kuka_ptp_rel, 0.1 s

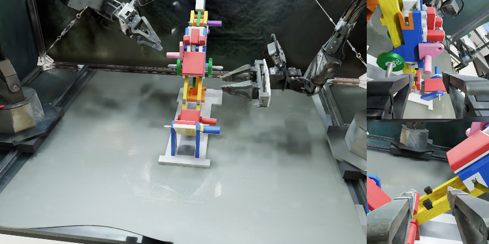R joints -30 8 66 -35 -77 -3, 78 -90 157, -7 100 0, 98 7 18, 31. L joints 53 -3 33 -77 65 67, 161 99 221, -37 -85 -36, -71 1 70, 39. Camera -745 -87 587, 82 11 -56, 13 -99 0

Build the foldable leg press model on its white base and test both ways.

R: PTP_REL {A1 1.46, A2 2.23, A3 0.51, A4 0.56, A5 -2.06, A6 8.97}
R: GRIP(31.0)
L: GRIP(40.5)
